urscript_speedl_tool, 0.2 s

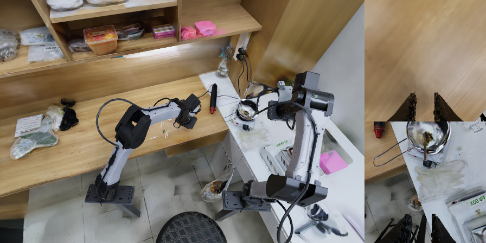R 371 595 431, 1 89 47, 100 3 -6, 20. L 60 879 555, 23 94 23, 85 -8 -52, 19. Camera 917, 2 84 55, 100 -3 0

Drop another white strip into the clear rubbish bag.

speedl(in_tool([0.000, 0.000, 0.000, 0.00, 0.00, 0.00]), a=5) # right
rq_move(201) # right
speedl(in_tool([-0.030, -0.237, -0.015, 0.22, -0.31, -0.75]), a=5) # left
rq_move(207) # left
